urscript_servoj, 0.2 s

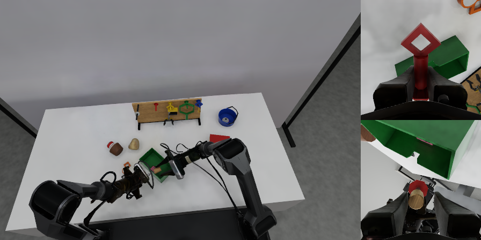R joints 20 134 -63 -88 -64 -8, 269 51 108, -18 90 -39, -76 -38 -53, 39. L joints -32 97 -18 9 -18 31, 240 146 92, 46 -34 -82, 87 38 32, 16. Camera -89 -33 1042, 56 -3 -83, -8 -100 -2
servoj([0.3554, 2.3416, -1.1067, -1.5314, -1.1193, -0.1452]) # right
rq_move(156) # right
servoj([-0.5527, 1.6861, -0.3189, 0.1619, -0.3130, 0.5488]) # left
rq_move(214) # left

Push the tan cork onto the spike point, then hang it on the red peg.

servoj([0.2650, 2.1785, -0.9191, -1.5061, -1.0408, -0.1369]) # right
rq_move(154) # right
servoj([-0.5458, 1.6821, -0.3617, 0.2101, -0.2714, 0.5804]) # left
rq_move(255) # left
